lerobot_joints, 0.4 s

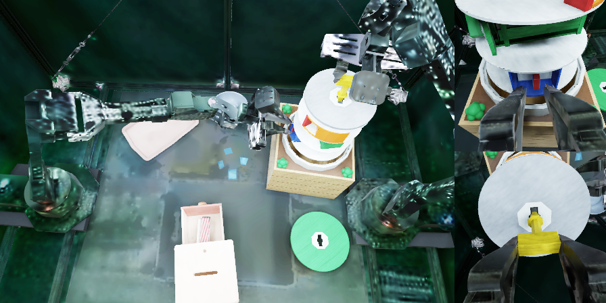R joints -38 -8 -28 1 126 -115, 158 -250 422, -1 -1 -100, 18 98 -2, 42. L joints 21 26 -7 97 -19 -90, 157 -163 226, 0 -94 -35, -100 1 -1, 20. Camera -232 -27 927, 41 2 -91, 5 -100 1
{"right_j1.pos": -37.5, "right_j2.pos": -7.7, "right_j3.pos": -28.0, "right_j4.pos": 1.4, "right_j5.pos": 125.6, "right_j6.pos": -114.6, "right_grip.pos": 67, "left_j1.pos": 20.6, "left_j2.pos": 26.1, "left_j3.pos": -7.3, "left_j4.pos": 97.5, "left_j5.pos": -19.4, "left_j6.pos": -90.3, "left_grip.pos": 32}

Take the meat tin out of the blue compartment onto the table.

{"right_j1.pos": -37.5, "right_j2.pos": -7.7, "right_j3.pos": -28.0, "right_j4.pos": 1.4, "right_j5.pos": 125.6, "right_j6.pos": -114.6, "right_grip.pos": 0, "left_j1.pos": 20.2, "left_j2.pos": 26.9, "left_j3.pos": -9.0, "left_j4.pos": 99.6, "left_j5.pos": -19.0, "left_j6.pos": -92.5, "left_grip.pos": 33}
